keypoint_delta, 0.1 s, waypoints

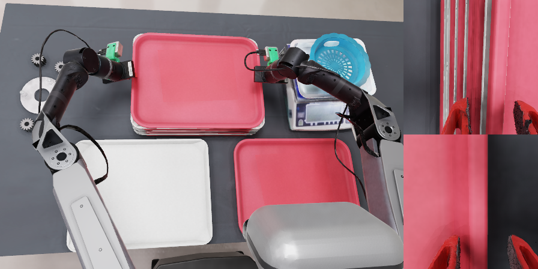R 325 893 460, -1 96 28, 100 1 3, 24. L -118 895 446, 43 85 29, 89 -46 4, 24. Camera 1010, 12 95 28, 99 -13 0

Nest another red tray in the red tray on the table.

R500500501495500498504500498 L501499500503498500495501500
